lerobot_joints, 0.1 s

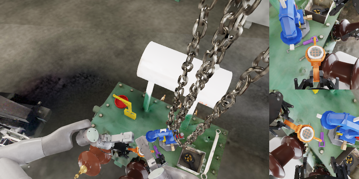R joints 95 30 -101 -125 134 40 -65, 347 -4 184, 42 21 -88, 76 -61 22, 56. L joints -41 73 59 -123 -55 39 -23, 353 124 132, 28 -62 -73, -90 -43 3, 14. Camera 149 0 1107, 47 22 -86, 43 -90 0
{"right_j1.pos": 94.7, "right_j2.pos": 30.0, "right_j3.pos": -100.9, "right_j4.pos": -124.6, "right_j5.pos": 133.5, "right_j6.pos": 39.6, "right_j7.pos": -64.5, "right_grip.pos": 79, "left_j1.pos": -40.9, "left_j2.pos": 73.2, "left_j3.pos": 58.7, "left_j4.pos": -122.7, "left_j5.pos": -55.4, "left_j6.pos": 38.7, "left_j7.pos": -23.1, "left_grip.pos": 20}

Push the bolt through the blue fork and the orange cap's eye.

{"right_j1.pos": 90.8, "right_j2.pos": 31.3, "right_j3.pos": -103.3, "right_j4.pos": -124.9, "right_j5.pos": 128.3, "right_j6.pos": 39.4, "right_j7.pos": -60.8, "right_grip.pos": 81, "left_j1.pos": -41.3, "left_j2.pos": 70.6, "left_j3.pos": 55.3, "left_j4.pos": -118.7, "left_j5.pos": -55.9, "left_j6.pos": 43.3, "left_j7.pos": -22.6, "left_grip.pos": 0}
